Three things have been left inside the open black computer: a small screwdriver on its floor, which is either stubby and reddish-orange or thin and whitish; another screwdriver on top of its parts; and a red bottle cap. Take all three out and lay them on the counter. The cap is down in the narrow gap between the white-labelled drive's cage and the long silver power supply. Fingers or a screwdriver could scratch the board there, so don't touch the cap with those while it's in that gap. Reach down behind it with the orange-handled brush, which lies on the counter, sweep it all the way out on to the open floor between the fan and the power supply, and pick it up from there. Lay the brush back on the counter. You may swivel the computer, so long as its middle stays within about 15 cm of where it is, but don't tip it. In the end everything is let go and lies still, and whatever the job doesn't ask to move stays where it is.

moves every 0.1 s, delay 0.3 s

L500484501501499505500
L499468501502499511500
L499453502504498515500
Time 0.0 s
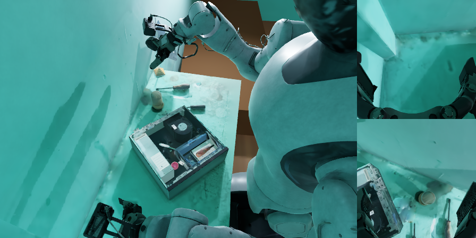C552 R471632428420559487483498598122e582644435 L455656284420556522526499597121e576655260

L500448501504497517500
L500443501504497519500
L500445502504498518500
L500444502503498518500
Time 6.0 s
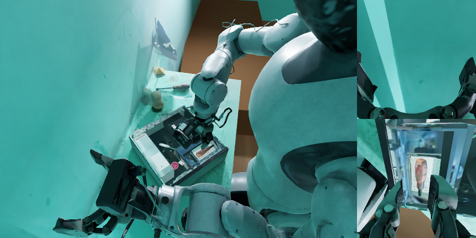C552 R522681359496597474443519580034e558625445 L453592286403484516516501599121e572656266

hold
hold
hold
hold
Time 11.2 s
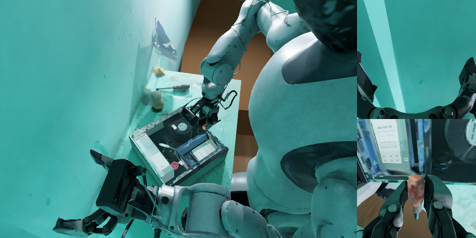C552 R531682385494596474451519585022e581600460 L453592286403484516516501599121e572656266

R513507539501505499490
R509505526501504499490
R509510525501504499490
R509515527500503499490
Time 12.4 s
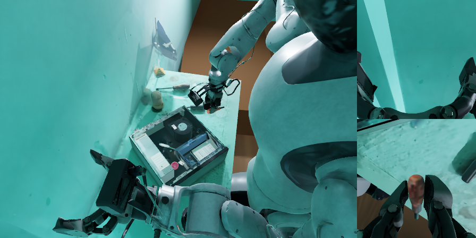C552 R539696414490597477462518591022e597584460 L453592286403484516516501599121e572656266

R504519504499501499490
R503516502
R503513502500501499490
R503511501
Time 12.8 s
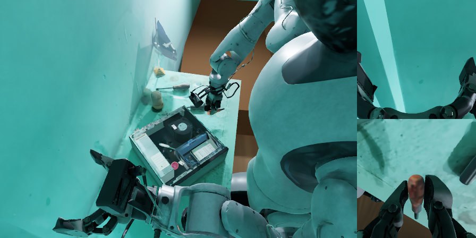C552 R540702417489597476464518591022e595586460 L453592286403484516516501599121e572656266

R502509500
R502508499
R502508499
R502508500
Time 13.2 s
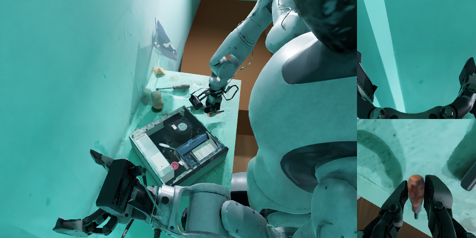C552 R540706417490597477464518592022e594588461 L453592286403484516516501599121e572656266

R502508500500501500490
R502505500500501500520
R503503499500500499520
R502502500500500499517
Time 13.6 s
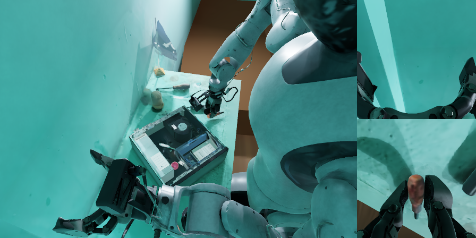C552 R540709417489597477465518592022e593590461 L453592286403484516516501599121e572656266

R501501500
hold
hold
hold
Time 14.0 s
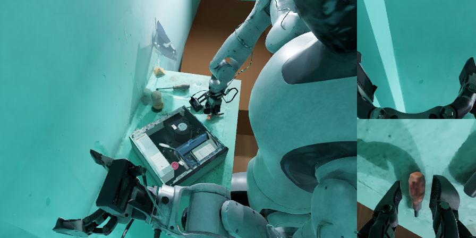C552 R540709417490597477465519592040e593589461 L453592286403484516516501599121e572656266

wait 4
R500487499500501500500
R499474498501502500500
R489460495502504502490
R482452491503506502490
R471455483503506503493
R463462477503506503500
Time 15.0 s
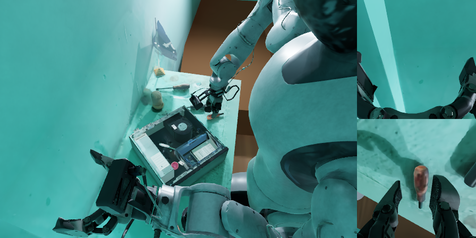C552 R540701416490597478469518593038e594587460 L453592286403484516516501599121e572656266

R462475473502505503500
R464484473501504503500
R468489474501503502500
R478493483
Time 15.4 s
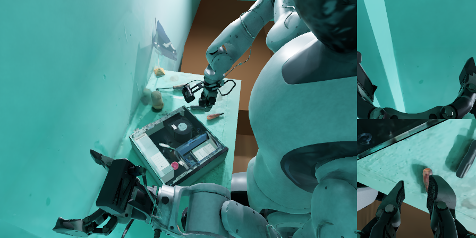C552 R528686410487598485479512597031e593589460 L453592286403484516516501599121e572656266

R477496482500502502500
R473498482502504501500
R467497475501504501500
R478497482
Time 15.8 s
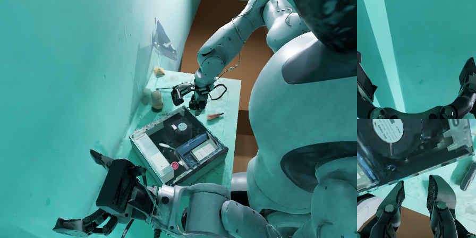C552 R519684403485598487483510598031e582598460 L453592286403484516516501599121e572656266

R478499482501502501500
R473501482502504501500
R468502474501503501500e464527481
R479501483e477518487
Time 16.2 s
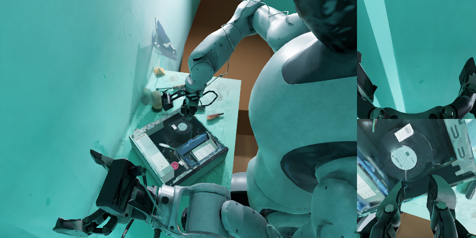C552 R509684396484598491489507599031e571607457 L453592286403484516516501599121e572656266

R480503481500502501500
R476505481502504500500
R473504478502504500500
R479502483
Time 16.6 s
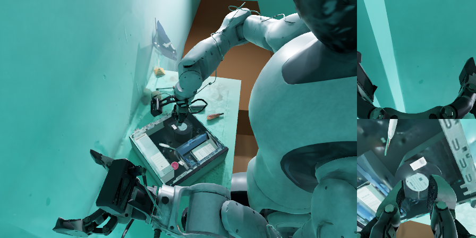C552 R500685389483598493493505600031e559614451 L453592286403484516516501599121e572656266

R483503487501502501500
R485504490
R487503490501501500500
R490502492501502500500e486497492
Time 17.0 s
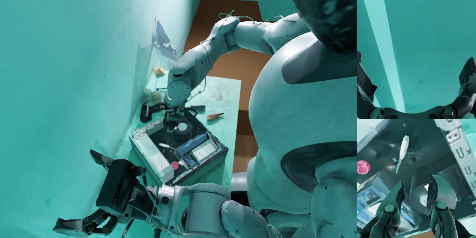C552 R491686383483598496498503600031e550617445 L453592286403484516516501599121e572656266

R491501493e488495494
R492501496
R493500497
R494501497501501500500
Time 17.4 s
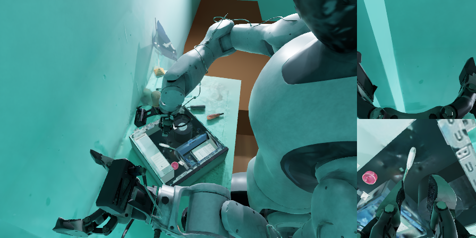C552 R487688379483599497500503600031e545618442 L453592286403484516516501599121e572656266

R494501497
R494501496
R496500498
R498500499
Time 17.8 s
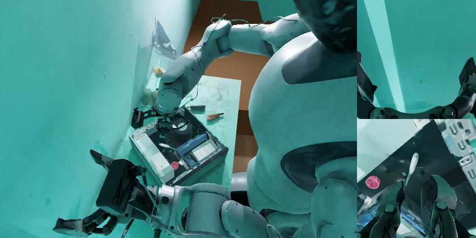C552 R485688378483599498501502600031e543618440 L453592286403484516516501599121e572656266

hold
hold
hold
hold
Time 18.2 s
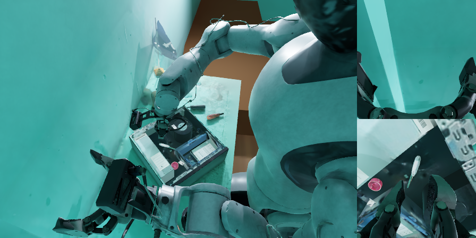C552 R484688377483599498501502600031e543620438 L453592286403484516516501599121e572656266

R500508500500504501500
R502517500500507501500
R508528496498506498500
R507530495499502498500
R503519498
R502515499
R501516500
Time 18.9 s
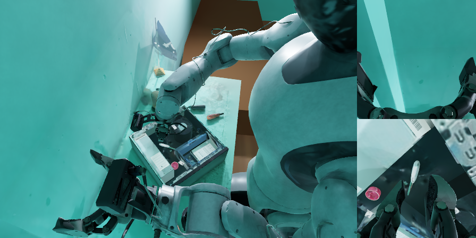C552 R484697377482598500508501600031e547629435 L453592286403484516516501599121e572656266

R502516500
R502512499
R501509499
R500508499
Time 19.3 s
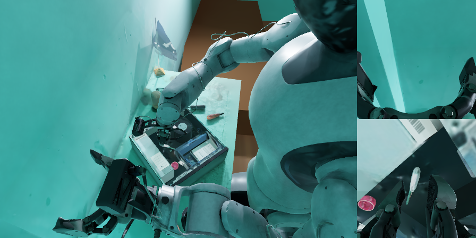C552 R484703377482598501508501600031e548632433 L453592286403484516516501599121e572656266

R500507499
R501506499
R501505499
R501505500
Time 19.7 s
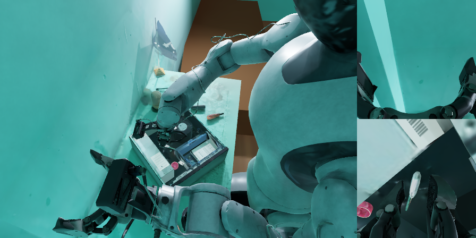C552 R484706377482598501508501600031e549633432 L453592286403484516516501599121e572656266

R500505500
R500504500
hold
hold
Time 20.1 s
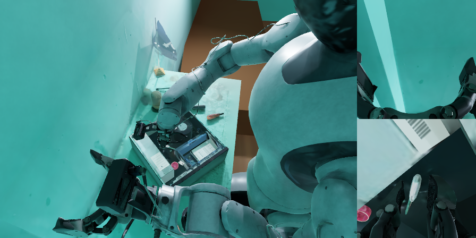C552 R484708377482598501508501600031e549634432 L453592286403484516516501599121e572656266

hold
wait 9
R501501500500501499469
R501501500500501499469
R501501501500500500481
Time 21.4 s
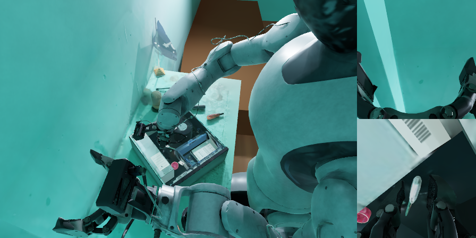C552 R484708377482598500508501600031e549634432 L453592286403484516516501599121e572656266

R501500501500500500491
R501500501500500500491
R501500501500500500491
R501492500
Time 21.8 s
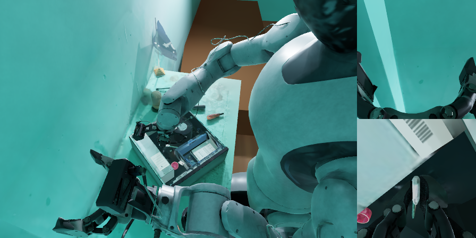C552 R484708377482598500508501600009e549634432 L453592286403484516516501599121e572656266

R501483500
R497468499
R496459500
R494456500
R495456500
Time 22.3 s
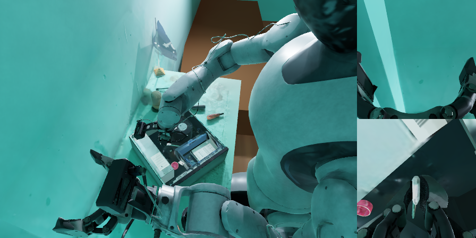C552 R486702377484599500509501600009e548632433 L453592286403484516516501599121e572656266

R496472499
R495489500
R498498500
R499498500
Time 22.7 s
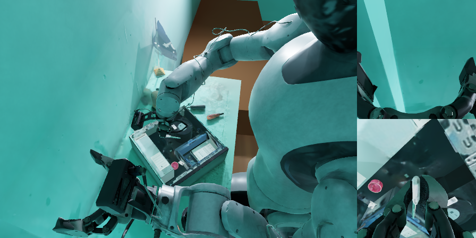C552 R485688377483599500508502600009e546628435 L453592286403484516516501599121e572656266

R499498499
R499498499
R499498499
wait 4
R503491493500495500491
R506483487500489500491
R509480480500484501491
R511482476501483501491
R509490482501489500491e487483499
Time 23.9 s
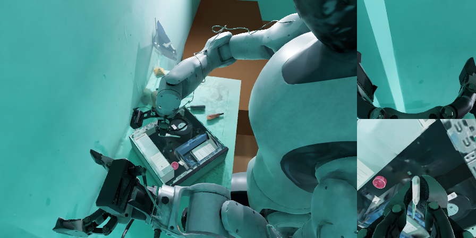C552 R486684374483598498500502600009e544625436 L453592286403484516516501599121e572656266

R509493479500489500491
R512493474500485501491
R512495477500488500491
R512498477500488500491e485487492
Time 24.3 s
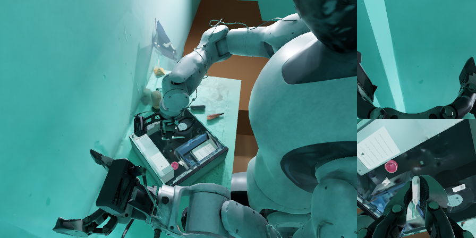C552 R489679366483598495482502598009e539619435 L453592286403484516516501599121e572656266

R514499471501485500491e482485489
R510498479501488501491
R511499476500487500491
R514502471500485500491e484491484
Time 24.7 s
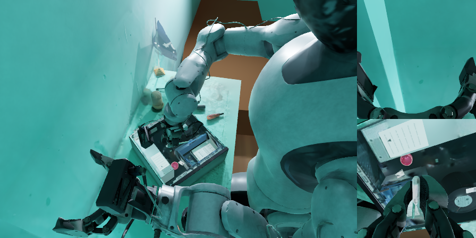C552 R495678355484598492463502593009e534617432 L453592286403484516516501599121e572656266

R512502476500488500491e485487487
R510502479501488500491
R513504473501485500491
R512504477500488500491
